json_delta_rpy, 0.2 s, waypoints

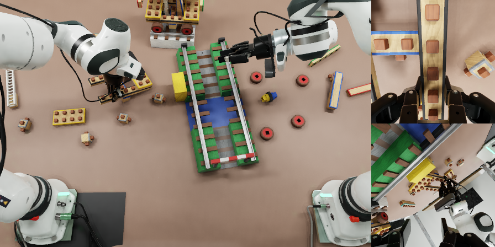R 466 -100 220, 0 93 -37, -81 21 54, 50. L 387 317 65, -19 26 -95, -86 -51 3, 32. Camera -93 19 1035, 35 1 -94, 0 -100 -1

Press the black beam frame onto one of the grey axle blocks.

{"right": {"position": {"x": 0.0, "y": 0.1, "z": 0.1}}, "left": {"position": {"x": -6.2, "y": -2.1, "z": 34.9}, "rotation": {"roll": -0.5, "pitch": -1.7, "yaw": 3.5}, "grip": 0.01}}
